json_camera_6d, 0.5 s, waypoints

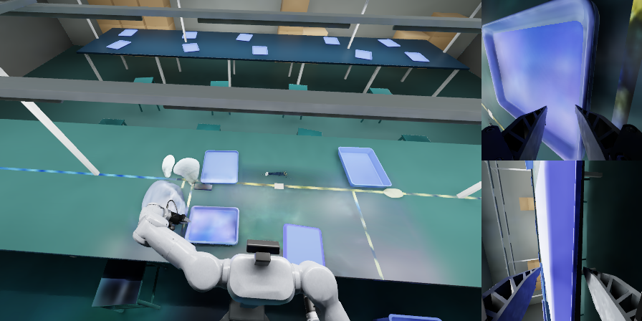R 369 686 1081, 0 -58 82, -5 82 58, 47. L -341 394 1235, 63 41 65, -77 39 50, 32. Camera 1276, 1 -64 -77
{"right": {"position": [0.369, 0.686, 1.081], "rotation": [0.999, 0.044, 0.033, -0.055, 0.816, 0.576], "gripper": 0.047}, "left": {"position": [-0.341, 0.394, 1.235], "rotation": [0.045, 0.823, -0.566, -0.773, 0.388, 0.502], "gripper": 0.032}}

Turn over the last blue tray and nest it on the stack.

{"right": {"position": [0.371, 0.680, 1.090], "rotation": [0.999, 0.043, 0.033, -0.054, 0.813, 0.580], "gripper": 0.035}, "left": {"position": [-0.361, 0.387, 1.212], "rotation": [0.077, 0.823, -0.564, -0.773, 0.406, 0.488], "gripper": 0.049}}
